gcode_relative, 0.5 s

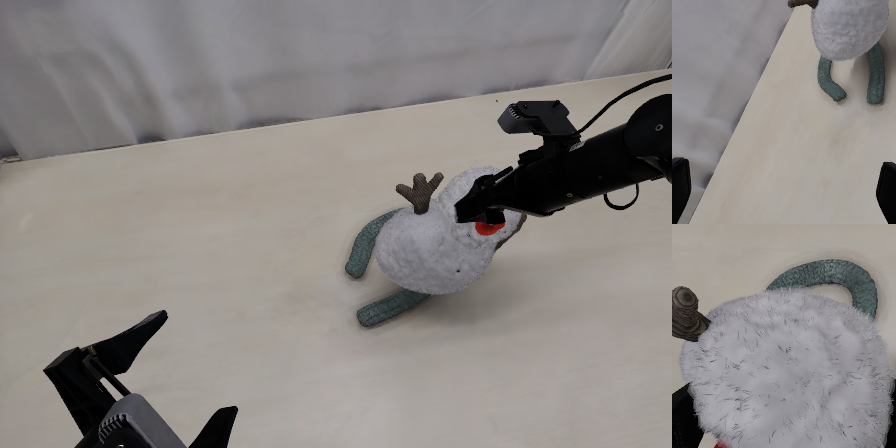R 356 -218 221, 32 44 -84, 27 -89 -36, 82. L 170 129 313, 77 -46 -44, -62 -41 -67, 99. Camera 25 24 746, 53 -8 -84, -15 -99 0

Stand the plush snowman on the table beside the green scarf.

T1 G91 G1 X-8.2 Y-58.9 Z-6.1 A-10.4 B-2.7 C6.7 S42.0
T2 G91 G1 X0.0 Y0.0 Z0.0 A0.0 B0.0 C0.0 S99.8
